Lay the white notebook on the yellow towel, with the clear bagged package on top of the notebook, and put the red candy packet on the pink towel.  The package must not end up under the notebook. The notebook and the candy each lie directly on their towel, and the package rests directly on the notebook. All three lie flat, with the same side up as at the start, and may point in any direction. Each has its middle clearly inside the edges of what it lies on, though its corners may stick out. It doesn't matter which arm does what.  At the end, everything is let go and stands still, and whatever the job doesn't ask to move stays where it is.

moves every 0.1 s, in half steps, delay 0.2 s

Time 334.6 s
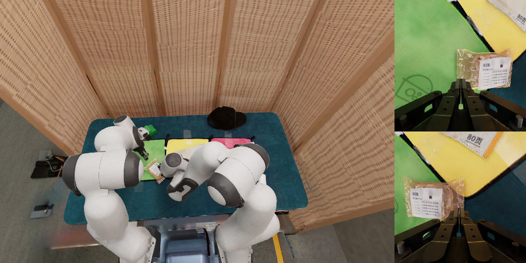C557 R457785355476596515572527437001e533643306 L426783381521596482573472437001e434643305

hold
R502504500 L500506500
R502510500 L500512500
R500512500 L502516498
R500518500 L502522498
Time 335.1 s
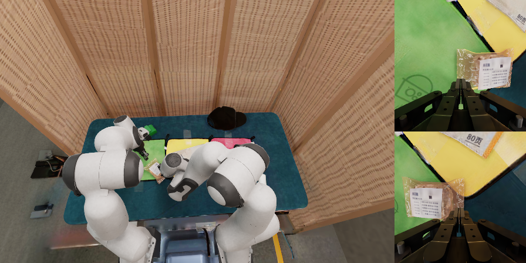C557 R457785355477596515572527437001e533643306 L426783381521596482573472437001e434643305

R498522500 L504526498
R498524500 L506530498
R496522500 L508528501
R496522500500502500499 L510528503
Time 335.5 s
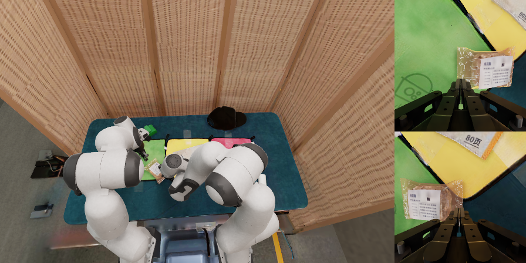C557 R458787355477596515572527437001e531644306 L426784380520596482573473438001e434643306

R496522502 L510528503
R494522502 L510530505502502496499
R494520502 L510528505
R494520502 L508528505
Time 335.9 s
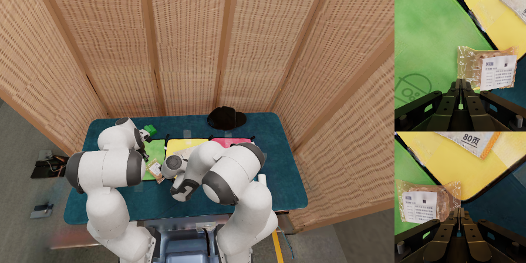C557 R458790355477596516572527436001e529645308 L426787379519596481573473438001e435644308

R496522502 L508530505
R496524502 L508532505
R496522502 L506528504
R494522502498502502499 L506530504
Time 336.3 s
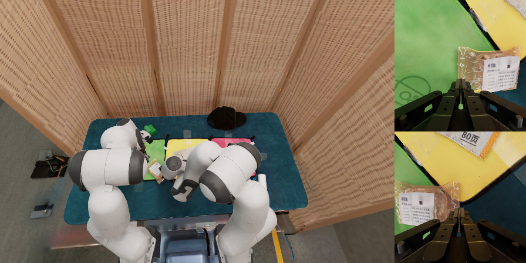C557 R458792355478596516572527436001e527646309 L427789379519596481573473437001e436645309

R494522504 L504530504
R494522504 L504532506
R494520504 L504528506
R494522502 L504528506
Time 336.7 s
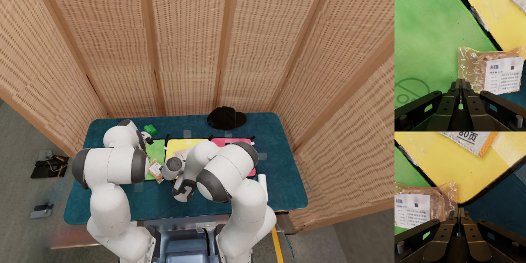C557 R458794355477596516571527436001e525648310 L427792379519596481573473437001e437646311

R494522502 L505530508
R494520502 L505528508
R494518502 L505526508
R494516502 L505524510
